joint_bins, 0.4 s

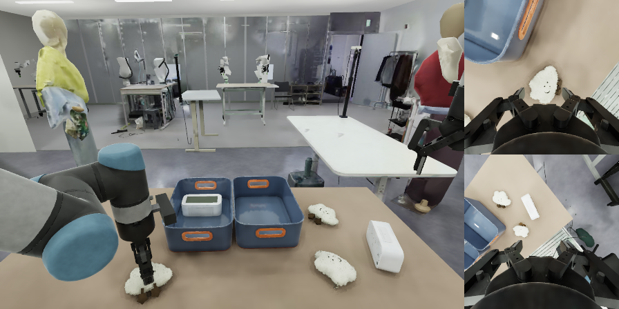R joints -204 -118 116 -89 -89 18, 329 -404 310, 2 0 -100, -67 -74 -2, 85. L joints -228 -84 132 -138 -90 13, 373 191 51, 0 0 -100, -88 -48 0, 85. Camera -27 -24 505, 92 1 -38, 1 -100 -1

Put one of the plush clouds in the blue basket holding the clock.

128 128 128 128 128 128 255 128 137 132 115 128 128 254
